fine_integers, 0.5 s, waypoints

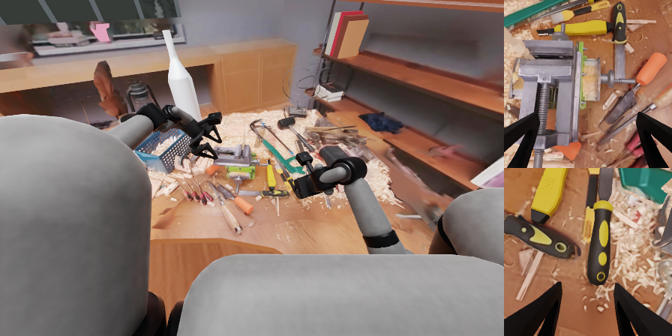R 457 -122 82, 45 17 -88, 35 -94 0, 47. L 573 191 173, -2 -63 -77, -100 4 0, 89. Base. Camera 64 61 597, 69 0 -72, 0 -100 0
45682,-12171,8170,-29099,-5248,-7426,4722,57277,19103,17334,17831,-18584,6419,8913,0,0,0

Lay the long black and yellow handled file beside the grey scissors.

45697,-12179,8181,-29068,-5168,-7482,4834,57303,19097,17414,17706,-18637,6256,8913,2490,-141,0
